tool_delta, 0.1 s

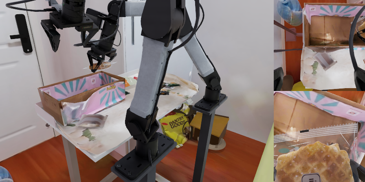R -162 229 782, -35 93 7, 36 6 93, 83. L -208 102 597, -32 89 33, 68 -3 73, 98. Camera 401, 0 40 92, 100 1 0

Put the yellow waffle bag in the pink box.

R535478513496510520495 L500500500
